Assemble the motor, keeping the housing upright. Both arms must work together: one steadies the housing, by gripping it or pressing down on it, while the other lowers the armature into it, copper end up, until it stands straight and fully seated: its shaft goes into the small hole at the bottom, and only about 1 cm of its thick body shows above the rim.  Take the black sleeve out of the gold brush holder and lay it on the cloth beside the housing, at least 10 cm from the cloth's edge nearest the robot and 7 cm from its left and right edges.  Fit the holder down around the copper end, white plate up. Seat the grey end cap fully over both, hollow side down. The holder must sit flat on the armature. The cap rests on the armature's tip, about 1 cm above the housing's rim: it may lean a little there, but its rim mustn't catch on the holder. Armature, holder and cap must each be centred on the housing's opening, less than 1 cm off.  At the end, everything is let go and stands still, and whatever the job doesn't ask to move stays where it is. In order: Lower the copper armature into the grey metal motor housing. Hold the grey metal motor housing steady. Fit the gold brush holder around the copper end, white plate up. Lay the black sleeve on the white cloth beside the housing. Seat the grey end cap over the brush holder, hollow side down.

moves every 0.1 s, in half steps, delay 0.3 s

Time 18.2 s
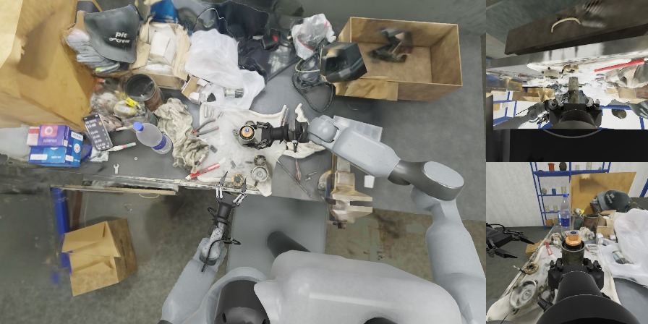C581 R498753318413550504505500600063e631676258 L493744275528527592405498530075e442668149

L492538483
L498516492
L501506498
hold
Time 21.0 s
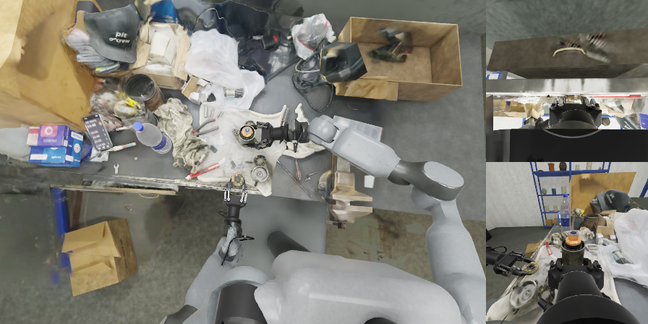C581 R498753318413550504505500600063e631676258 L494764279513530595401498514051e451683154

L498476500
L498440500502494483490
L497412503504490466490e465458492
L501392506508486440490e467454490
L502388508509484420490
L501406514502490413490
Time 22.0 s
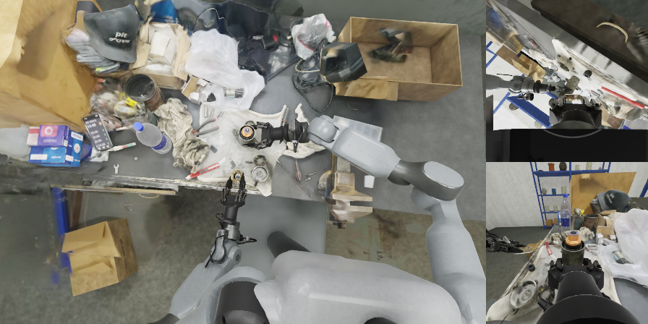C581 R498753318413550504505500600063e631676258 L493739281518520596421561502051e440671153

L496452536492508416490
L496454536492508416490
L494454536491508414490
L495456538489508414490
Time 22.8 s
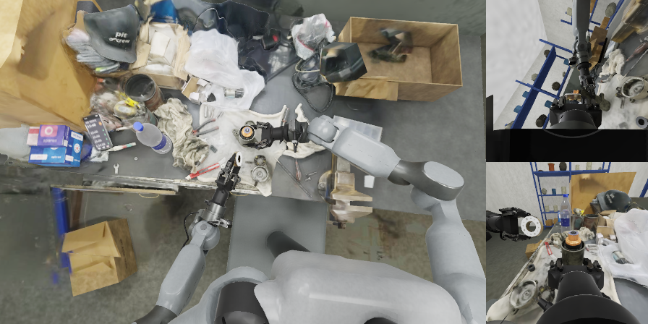C581 R498753318413550504505500600063e631676258 L493723295538494592542590489051e438672158

L525488562484518417490
L529492567485520421490
L531494569485520423490
L527508559492512457490
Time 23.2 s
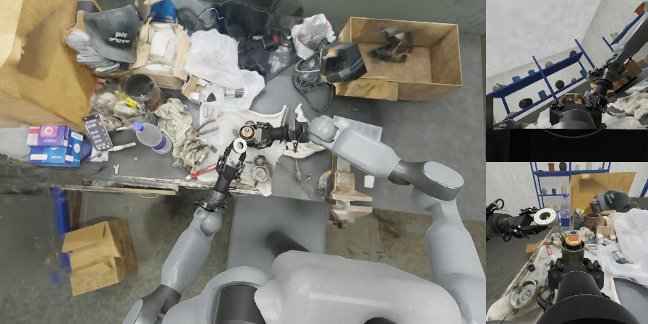C581 R498753318413550504505500600063e631676258 L497719305538479590586544474051e438681169

L518516547501502485490e566562511
L507516527e555544497
L497512511
L493504504
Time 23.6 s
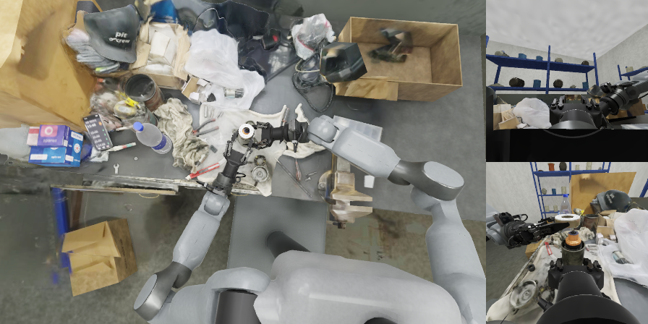C581 R498753318413550504505500600063e631676258 L505720319538471588592502461051e444692180

Le511506493
L498496500e511506493
hold
hold
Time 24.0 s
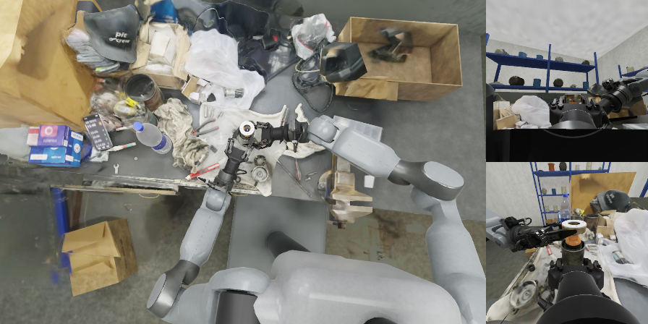C581 R498753318413550504505500600063e631676258 L505721320537470588592501462051e449697179

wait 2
L501500498
hold
L501506498e531516484
L501510498e543522481
L496516501
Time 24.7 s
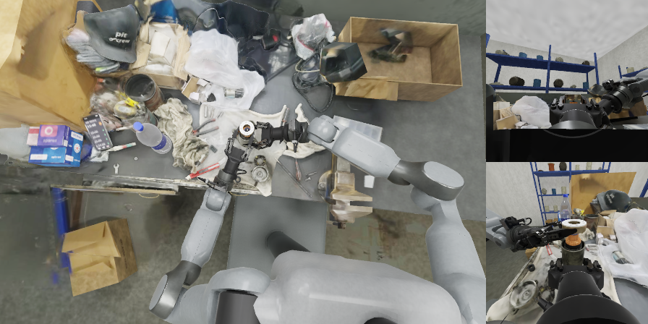C581 R498753318413550504505500600063e631676258 L505722320536470588593501462051e452698178

L496516501
L499516502e534516494
L502518501e543520492
L497514503
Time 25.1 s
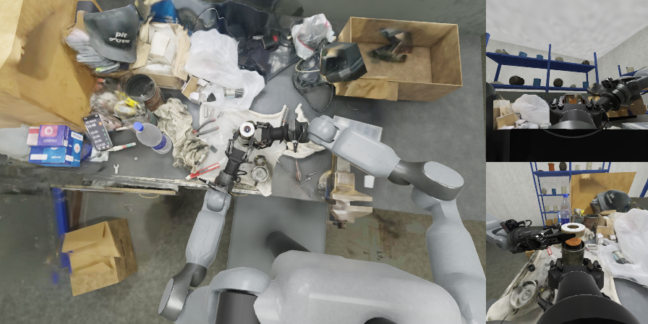C581 R498753318413550504505500600063e631676258 L505725319536470588593501462051e457701176

L495508503
Le519508495
Le519508493
hold
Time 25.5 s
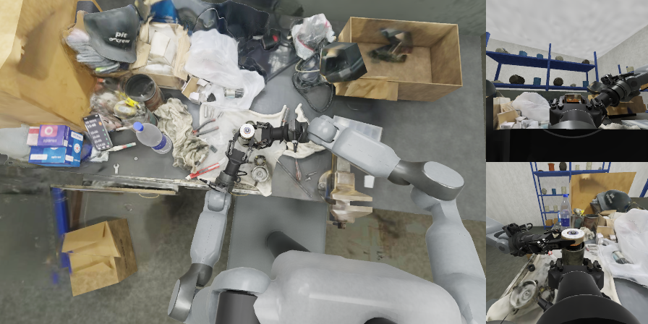C581 R498753318413550504505500600063e631676258 L505728319537470588593501462051e462703175

hold
hold
hold
L500498500500500500517
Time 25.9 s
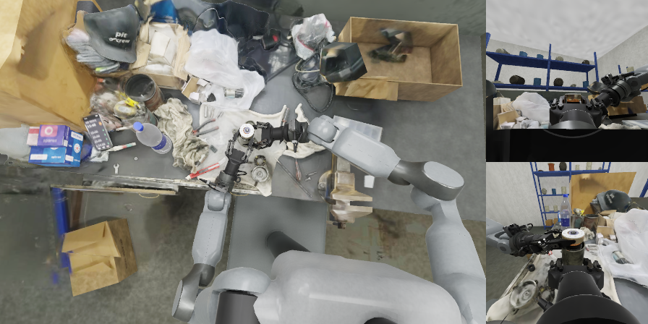C581 R498753318413550504505500600063e631676258 L505728320536470588593501462051e464704175

L500498500500500500517
L500498500500500500515e519506493
L502502500500500500505e519506493
L500500500
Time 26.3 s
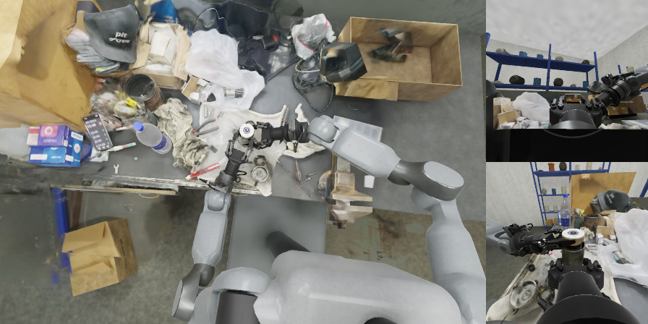C581 R498753318413550504505500600063e631676258 L505727320536470588593501462063e465704175

hold
hold
L491500482
L485498464
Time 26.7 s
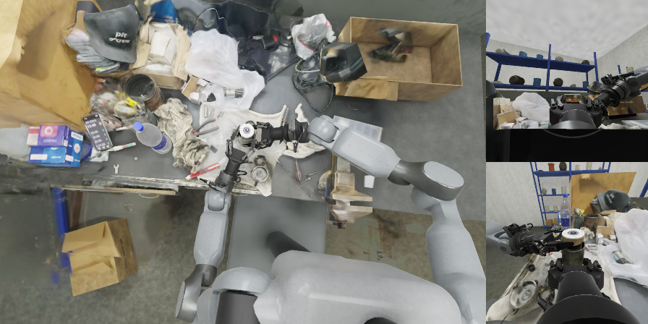C581 R498753318413550504505500600063e631676258 L505727320537470588593501462067e467704173

L474502434500498518500e509476434
L469500415503496536500e518464413
L472506427507490562492
L482508445512490584492
L485506454513488587488
